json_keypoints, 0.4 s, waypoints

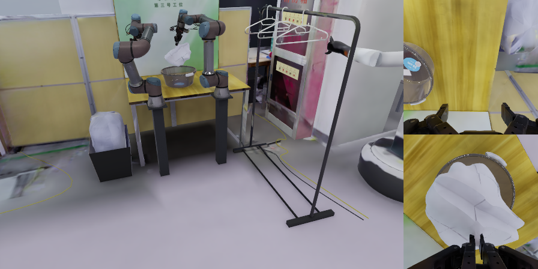R 493 -20 1156, 20 23 -95, -76 65 0, 10. L 379 360 1165, 46 -1 -89, 1 100 -1, 88. Camera -2193 572 1614, 84 -26 -47, -31 -95 -2
{"right": {"points": [469.5, -48.5, 1270.7, 504.5, -30.0, 1156.5, 482.0, -10.8, 1156.5]}, "left": {"points": [322.9, 361.4, 1271.5, 378.8, 413.8, 1164.7, 378.3, 306.3, 1165.8]}}

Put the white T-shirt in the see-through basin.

{"right": {"points": [481.4, -45.2, 1118.8, 512.8, -23.6, 1004.5, 497.5, -10.5, 1004.6]}, "left": {"points": [322.9, 361.4, 1271.6, 378.8, 413.8, 1164.7, 378.3, 306.3, 1165.8]}}
